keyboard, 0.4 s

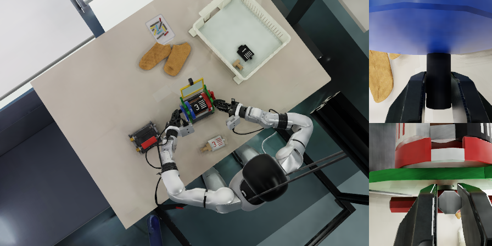R 132 1373 256, -90 31 30, -19 -91 36, 13. L -35 1412 229, 19 46 87, 25 83 -49, 16. Camera 1474, 0 99 13, 100 0 0

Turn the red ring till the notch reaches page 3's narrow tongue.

R> a3 r8 w4 k15 l7 x13 L> a1 r3 w2 x5
